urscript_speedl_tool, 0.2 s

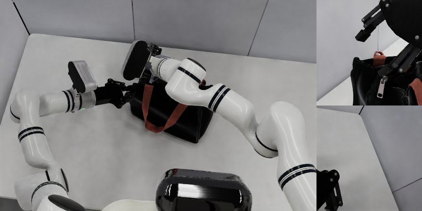R -35 991 616, -30 75 59, 39 -47 79, 60. L -83 1057 551, 76 50 41, 47 1 -88, 12. Camera 1224, 0 90 43, 100 0 0

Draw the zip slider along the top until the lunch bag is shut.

speedl(in_tool([0.009, 0.006, 0.013, -0.01, 0.00, 0.00]), a=5) # right
rq_move(0) # right
speedl(in_tool([-0.003, 0.023, -0.008, 0.00, 0.00, 0.00]), a=5) # left
rq_move(203) # left
